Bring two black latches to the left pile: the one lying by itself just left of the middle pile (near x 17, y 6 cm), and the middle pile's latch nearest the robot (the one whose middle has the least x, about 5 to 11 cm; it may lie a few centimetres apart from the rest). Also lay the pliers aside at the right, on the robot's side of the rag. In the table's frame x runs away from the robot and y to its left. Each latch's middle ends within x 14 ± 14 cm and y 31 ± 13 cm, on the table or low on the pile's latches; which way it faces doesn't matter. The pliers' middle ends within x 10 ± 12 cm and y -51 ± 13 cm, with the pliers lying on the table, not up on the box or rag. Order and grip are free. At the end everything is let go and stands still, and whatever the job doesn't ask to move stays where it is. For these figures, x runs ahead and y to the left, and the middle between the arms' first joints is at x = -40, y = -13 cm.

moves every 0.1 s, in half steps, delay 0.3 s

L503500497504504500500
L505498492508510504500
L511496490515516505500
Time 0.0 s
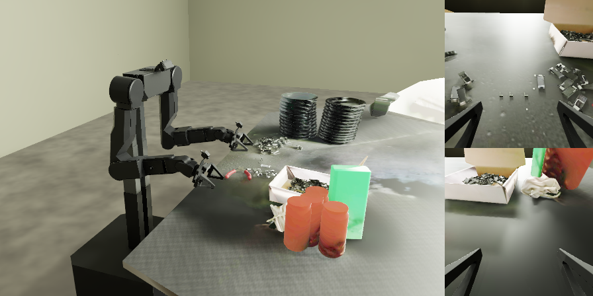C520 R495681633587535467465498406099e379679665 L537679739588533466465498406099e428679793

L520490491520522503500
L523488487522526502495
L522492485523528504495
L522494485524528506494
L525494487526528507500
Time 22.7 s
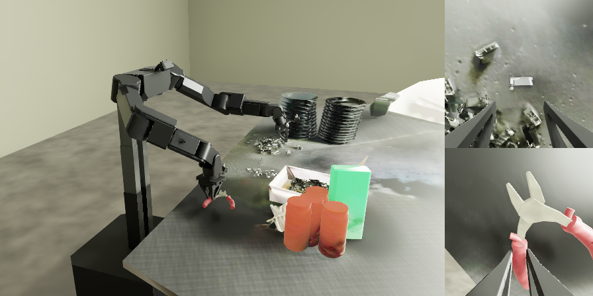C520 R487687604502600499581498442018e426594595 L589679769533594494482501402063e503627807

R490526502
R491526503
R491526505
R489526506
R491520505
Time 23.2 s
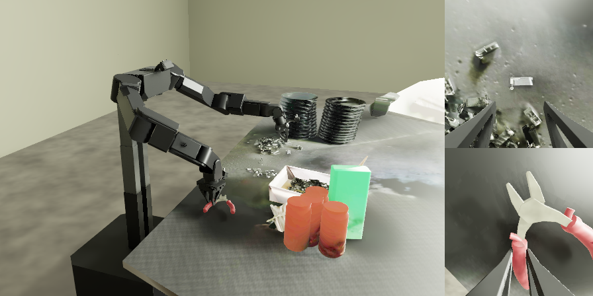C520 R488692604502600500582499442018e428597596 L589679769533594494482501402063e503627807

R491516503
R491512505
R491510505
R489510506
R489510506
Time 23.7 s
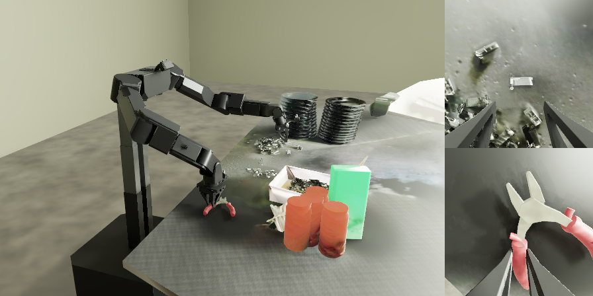C520 R488694604501600500582499442018e429598597 L589679769533594494482501402063e503627807

R491508505
R495504504
hold
hold
hold
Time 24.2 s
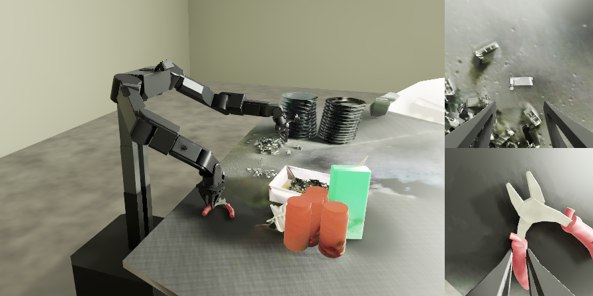C520 R487695605501600500582499442018e429599597 L589679769533594494482501402063e503627807

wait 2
R499500503500500500528 L489500487499496503500
R501498502500500500528 L478500474499494503500
R500486504500498500524 L463498445498496505500
R501472502500500500505 L448504429498494507500
R502472499 L463504439
R506460493 L460506421496502506500
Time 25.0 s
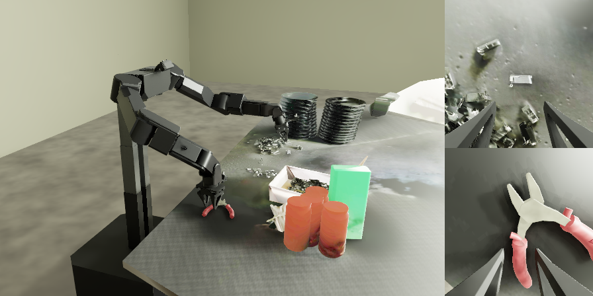C520 R487696605500600500582499443042e429599597 L587678768532595496488500401063e503628806

R504450494 L451506420497496510500e508510469
R505444496 L447506413498498507500e508506469
R499446498 L445504407498498507500
R494448502 L446500407496496506500
R493450505 L449498408496498506500
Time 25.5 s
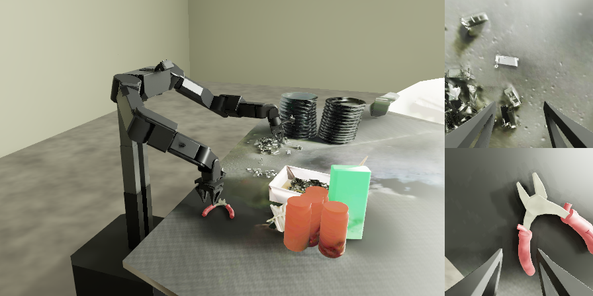C520 R485690606499600499582500443044e426596596 L577678760526596500499500400063e503630804

R497456503 L446502411496498506500e515494460
R501462502 L445506416496496506500e519486459
R500466500 L451498420500498504500
R506472498 L451498414498496505496
R508478497 L450502410496496506500
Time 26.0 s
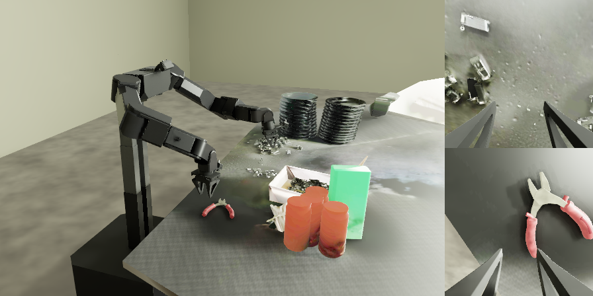C520 R481682607498600499582501443044e421591593 L565680745519598500510498401063e504631797

R509482497 L447508413496498508500e515490443
R509484497 L449508419498496507500e515486443
R511484494 L455504423500496504500
R511484496 L451510418496496506500
R507488495 L448518421496496508500
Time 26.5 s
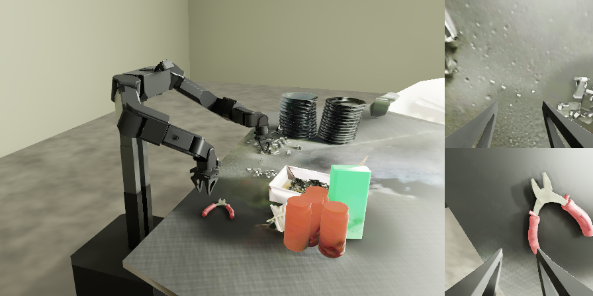C520 R480681607498600500583501444044e420590593 L553682731512599501521499402059e507630787

R503494497 L448522428498494507500e502502437
L452524433500492506500e501500440
L472508453
L477502455497500503500
L477506461498496505500
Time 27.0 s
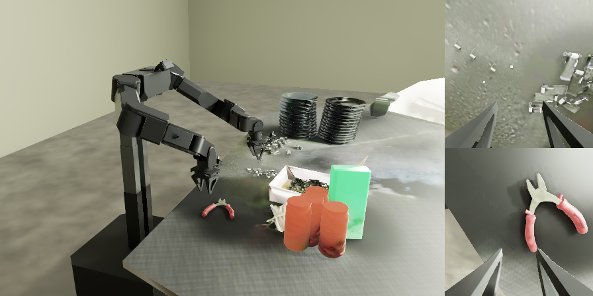C520 R481679607500600500582500443044e419590593 L542686717506600500530499405059e508631776

L471514455498496505500
L460524455497498510500
L473520467498500505500
L487506477
L491502480
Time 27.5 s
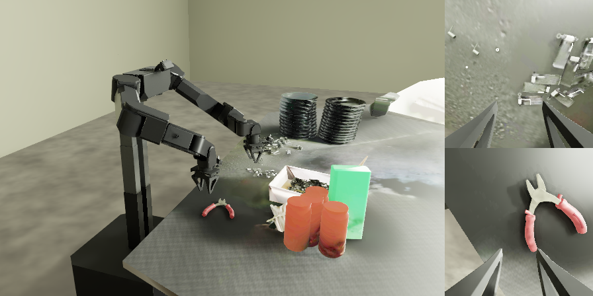C520 R481679607500600500582500443044e419590593 L537687710504600501532499405059e507634769

L489504481
L489504481
L489502481
L487502481
L489502487
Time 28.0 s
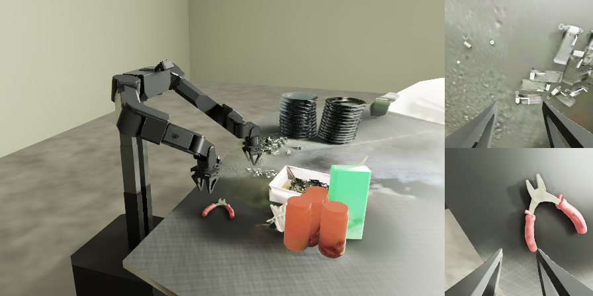C520 R481679607500600500582500443044e419589593 L536689708502600500533500406059e506635767

L494502496
hold
hold
hold
L493510488501502502500
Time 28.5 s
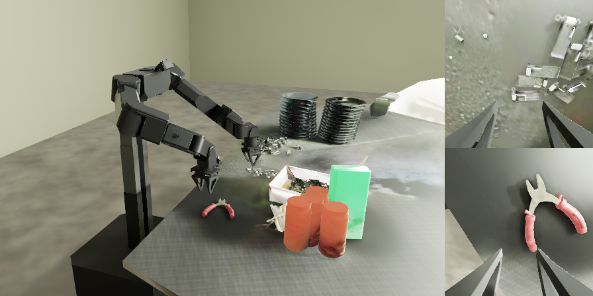C520 R482679607500600500582500443044e419589593 L535689706502600500532499405059e505636765

L491518480501504502500
L485524478501506504500
L492516490
L501514502e506490498
L504514505e507488502
L512506508
L511502507
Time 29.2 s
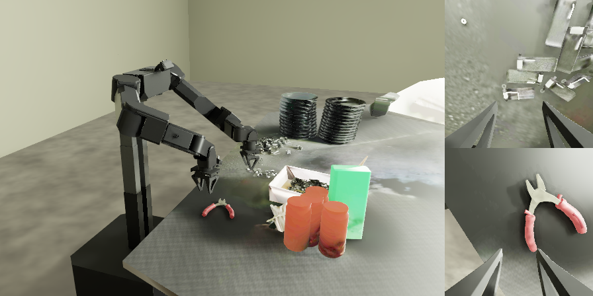C520 R482679607500600500582500443044e419589593 L532693702499600499530499405059e503638762

L508508505
L507514506
L501514504
L494512502
L496504500e504492499
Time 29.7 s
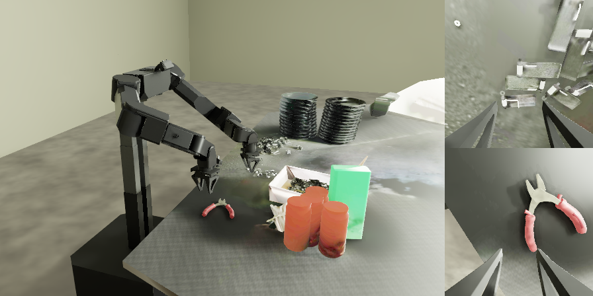C520 R482679607500600500582500443044e419589593 L533695703501600500530500404059e503638762

Le506490500
L503496501
L506498504
L503500503
L503500503
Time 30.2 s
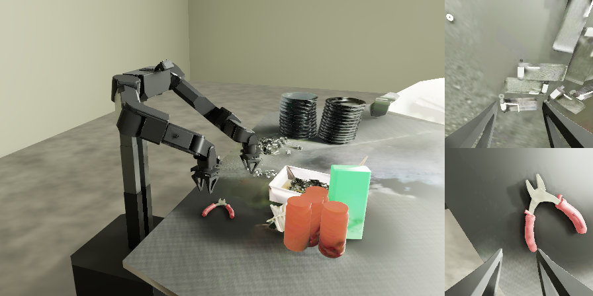C520 R482679607500600500582500443044e419589593 L533697703500600499531499405059e503639762

L501500504
hold
hold
hold
L503498501
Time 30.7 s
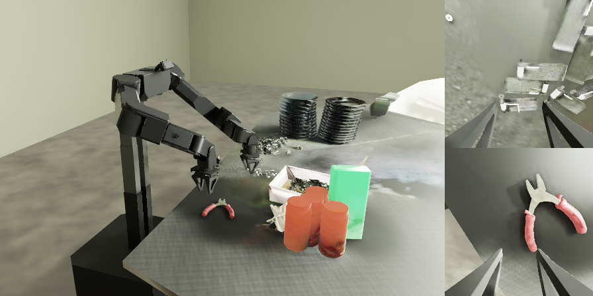C520 R482679607500600500582500443044e419589593 L533697703500600500530500405059e503639762

hold
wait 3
L501500502500500500471
L503500501500498500471
L501500502500498500484
L500498500500500500484
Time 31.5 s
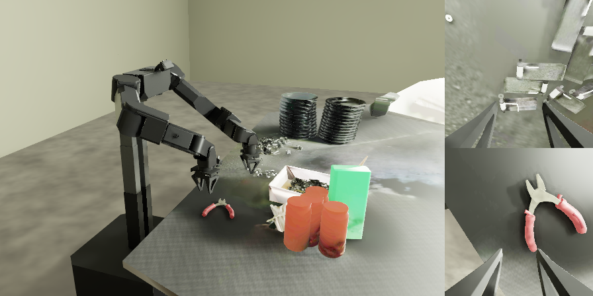C520 R482679607500600500582500443044e419589593 L533697702500600500530500405053e503639762

L500498500500500500484
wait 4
L501482502
L501464502
L517440511500506496490
L525430523500510494490
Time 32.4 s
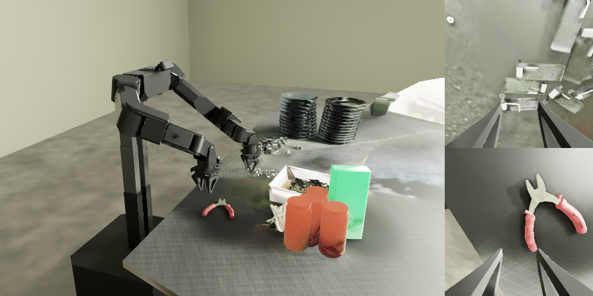C520 R482679607500600500582500443044e419589593 L533697703500600500531500405046e504637762

L541452547501510491490
L546482560501508491490
L541498566502504495490
L538502563501504497490
L539504560501506497490
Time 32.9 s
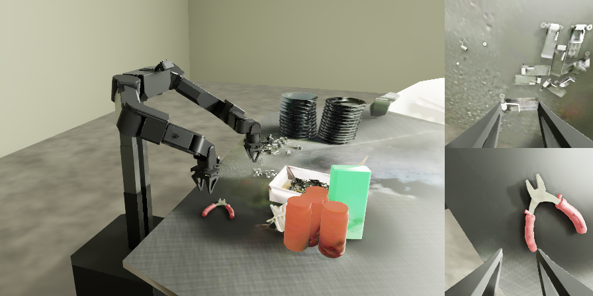C520 R482679607500600500582500443044e419589593 L538684708503600500525499403046e509629768

L540504562499504498490e507480553
L539508565499502498490e507476553
L554494572504504492490
L549492563500504496490
L545500564501502497490
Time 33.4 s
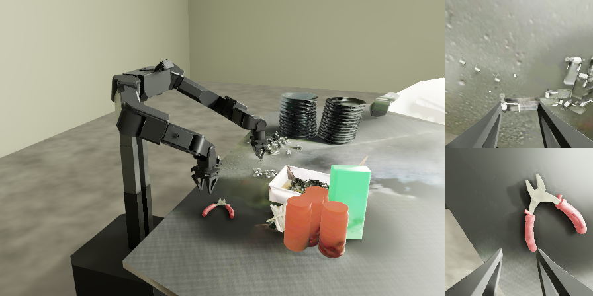C520 R482679607500600500582500443044e419589593 L548686722504600500520499402046e510626781

L545504569501500497490
L548504572503500497490
L548502572501500497490e500476536
L549500569501500497490e501474532
L556494575504502494490
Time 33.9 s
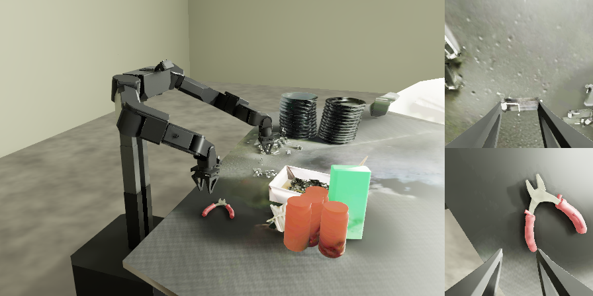C520 R482679607500600500582500443044e419589593 L559685737509600501513500401046e510622791

L550500573505502496490
L547504574503500497490
L549500574502500495490
L549500576503500497490
L547502576503500497490
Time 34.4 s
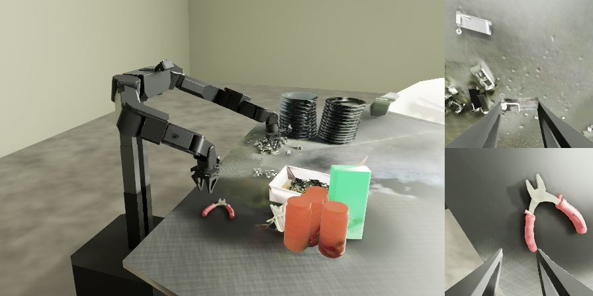C520 R482679607500600500582500443044e419589593 L570685751511599499507499400046e510617798

L549500576503498497490
L541514570501498497490
L534524558501498497490
L522530547502498499490
L513524529
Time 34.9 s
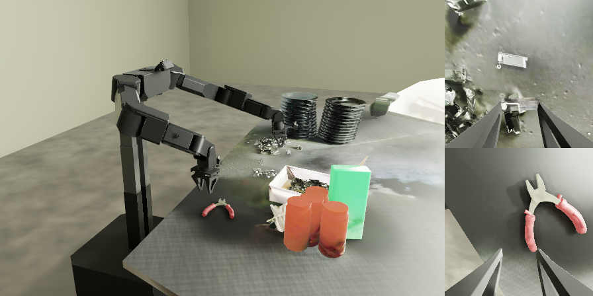C520 R482679607500600500582500443044e419589593 L581685765515599500501500400046e510615801

L504528511502500499490
L500530496
L495532487
L492536484499504503490
L491532482
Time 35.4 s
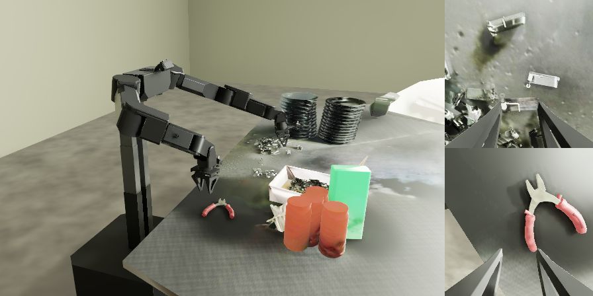C520 R482679607500600500582500443044e419589593 L587689776518598502502501400046e510614801

L493530486
L492530484
L491532482
L489528481
L491522480
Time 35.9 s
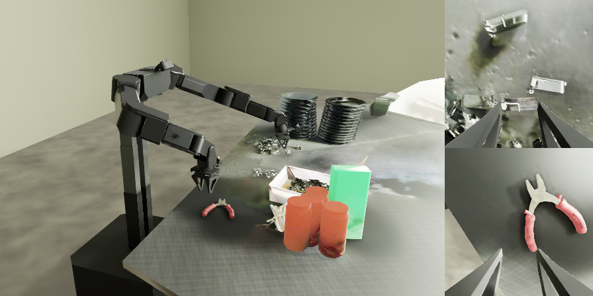C520 R482679607500600500582500443044e419589593 L588693777519598501500501400046e510616799

L491516482
L492514479
L492514479
L492514479
L492512484
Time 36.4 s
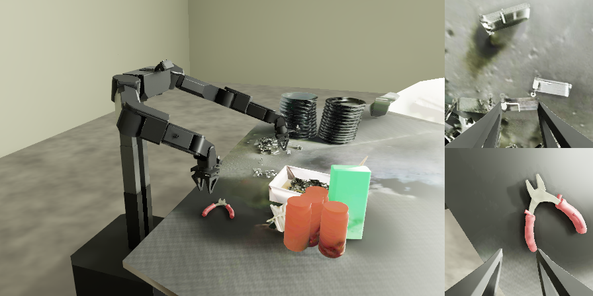C520 R482679607500600500582500443044e419589593 L587695777518598502501502400046e510617798

L495508493
hold
hold
hold
L500498500500500500518
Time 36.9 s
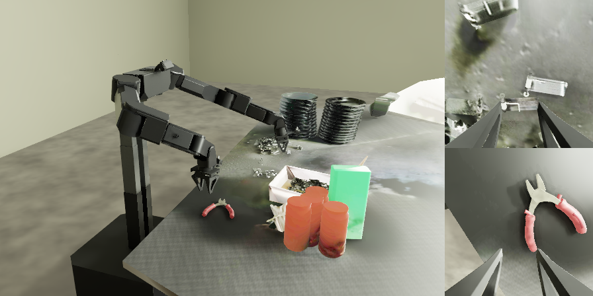C520 R482679607500600500582500443044e419589593 L586696775517599501500501400046e510618797

L500498500500500500518
L500484500500500500515
L500468500
L499444503
L497426514
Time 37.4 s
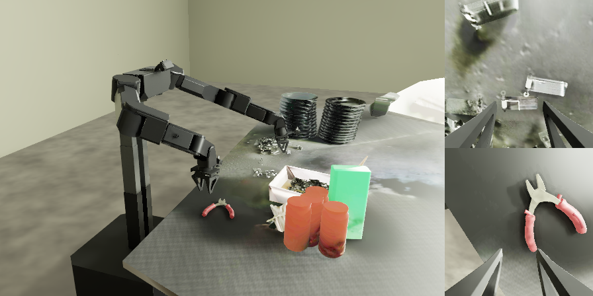C520 R482679607500600500582500443044e419589593 L586696775517599501500501400061e510617797

L492420531502500493500
L481428530502502495500
L475446520
L481456513
L492472512
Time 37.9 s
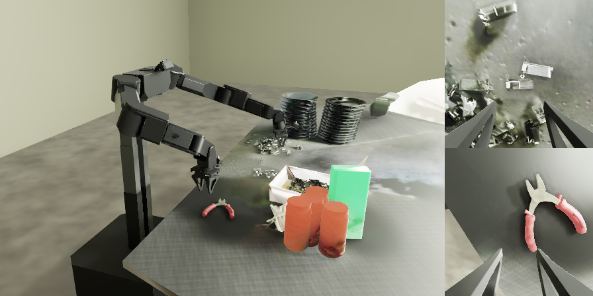C520 R482679607500600500582500443044e419589593 L583686774516599501501500400063e509614804

L499482515
L502488518
L503488520
L504488522
L504488522
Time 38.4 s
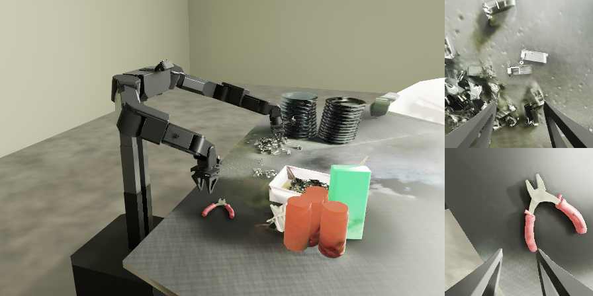C520 R482679607500600500582500443044e419589593 L579681774516599500498500400063e507612811

L504490518
L505492507
L502496499
hold
hold
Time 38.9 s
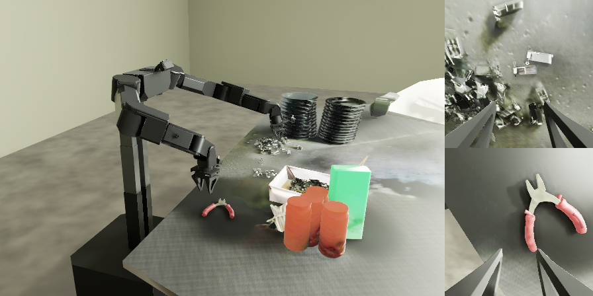C520 R482679607500600500582500443044e419589593 L579680776517599501499501400063e506611812

hold
hold
hold
hold
hold
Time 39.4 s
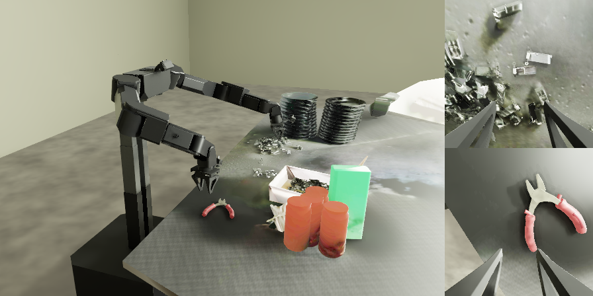C520 R482679607500600500582500443044e419589593 L579679776517599501499501400063e507611812

hold
hold
hold
hold
hold
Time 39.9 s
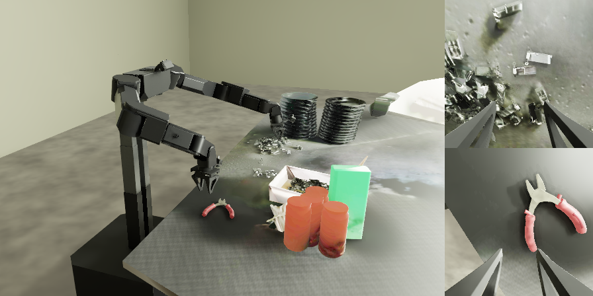C520 R482679607500600500582500443044e419589593 L579679776517599501499501400063e507611812

hold
hold
hold
hold
hold
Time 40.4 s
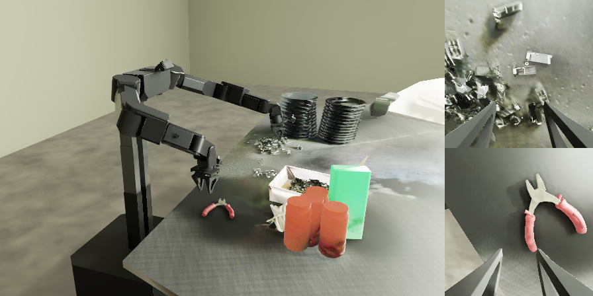C520 R482679607500600500582500443044e419589593 L579679776517599501499501400063e507611812

done
